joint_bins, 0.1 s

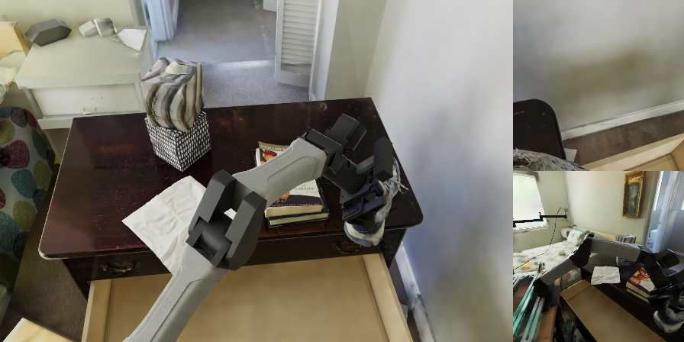R joints -19 147 133 -43 43 46, 528 -275 89, 17 -77 -62, -98 -21 -1, 74. Camera -102 -276 860, 62 26 -74, 39 -92 0

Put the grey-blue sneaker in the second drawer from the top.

128 128 128 128 128 128 255
